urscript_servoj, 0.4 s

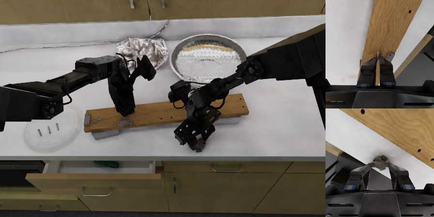R joints 23 45 13 1 33 -9, 377 -139 24, -1 0 -100, 50 -86 0, 45. L joints -23 54 -25 1 59 51, 496 83 74, 1 0 -100, -96 -26 -1, 5. Camera -6 -18 715, 61 -3 -79, -13 -99 -6
servoj([0.4052, 0.7769, 0.2248, 0.0142, 0.5832, -0.1613]) # right
rq_move(78) # right
servoj([-0.4063, 0.9474, -0.4370, 0.0131, 1.0374, 0.8839]) # left
rq_move(237) # left

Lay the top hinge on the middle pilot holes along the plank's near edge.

servoj([0.4039, 0.7768, 0.2251, 0.0142, 0.5815, -0.1616]) # right
rq_move(119) # right
servoj([-0.3964, 0.9056, -0.4284, 0.0142, 1.0737, 0.8787]) # left
rq_move(209) # left
